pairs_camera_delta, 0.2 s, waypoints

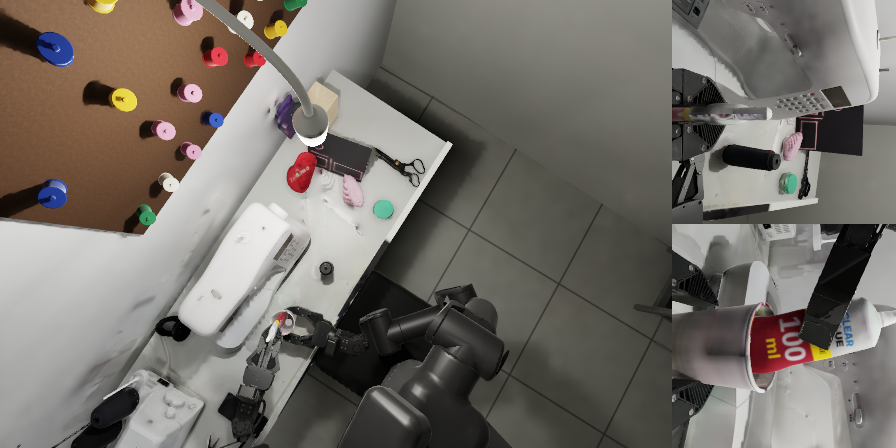R -168 303 1049, -96 -25 15, 26 -96 11, 64. L -176 303 943, 24 -83 50, 97 25 -4, 13. Camera 1154, 0 -11 -99

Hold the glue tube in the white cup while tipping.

R: position x=+0 y=+0 z=+0 rotation rx=+0.0 ry=-0.1 rz=+0.0 grip=-41 | L: position x=+0 y=-1 z=-6 rotation rx=-0.1 ry=+0.0 rz=+0.0 grip=-13
